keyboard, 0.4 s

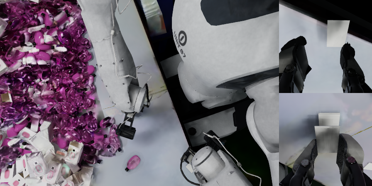R -32 906 160, 1 100 0, -96 1 29, 30. L 206 909 -51, 0 100 0, 70 0 -72, 47. Camera 952, 0 97 24, 100 0 0

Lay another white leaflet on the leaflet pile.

R> x5 L> d7 f6 s6
